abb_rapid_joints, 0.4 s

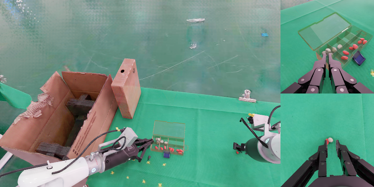R joints 84 -68 -78 59 -130 -60 136, 559 -217 38, 37 -3 -93, -8 -100 0, 20. L joints -46 64 20 -34 64 45 21, 533 141 40, 64 -57 -52, -66 -75 0, 4. Camera 227 28 725, 62 24 -75, 22 -97 -12
T_ROB_R: MoveAbsJ [84.4,-67.6,-77.9,59.4,-129.6,-60.0,136.4], vmax, fine, tool0;
T_ROB_R: g_MoveTo 19.8;
T_ROB_L: MoveAbsJ [-46.3,64.4,19.7,-34.4,63.9,45.4,21.1], vmax, fine, tool0;
T_ROB_L: g_MoveTo 4.2;

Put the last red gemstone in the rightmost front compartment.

T_ROB_R: MoveAbsJ [83.0,-68.1,-78.3,53.7,-125.3,-53.8,123.5], vmax, fine, tool0;
T_ROB_R: g_MoveTo 13.2;
T_ROB_L: MoveAbsJ [-46.1,64.3,20.3,-34.6,64.5,45.0,20.5], vmax, fine, tool0;
T_ROB_L: g_MoveTo 3.3;
